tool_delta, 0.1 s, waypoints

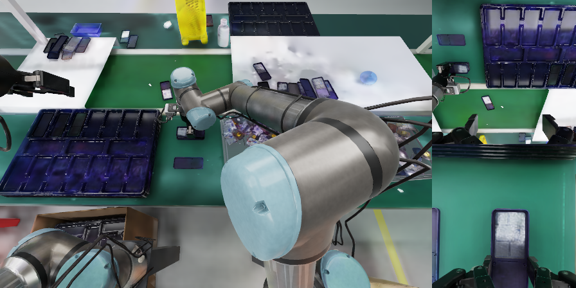R -99 722 439, 0 100 0, 1 0 100, 52. L -367 326 299, -1 87 49, -100 0 -1, 88. Camera 762, 0 89 46, 100 0 0

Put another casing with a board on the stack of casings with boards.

R500499506500500500460
